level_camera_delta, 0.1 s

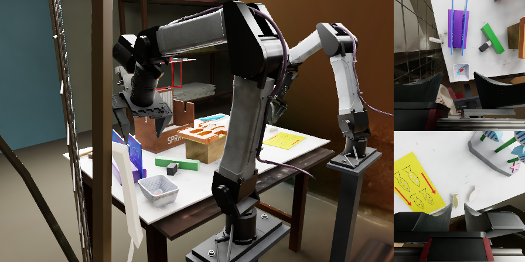R 313 373 1321, -48 87 -16, -42 -7 90, 33. L -143 264 789, -27 87 42, 85 0 53, 85. Camera 427, 0 31 95, 100 1 0

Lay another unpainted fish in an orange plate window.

R503515498498497499501 L500500500500500500499
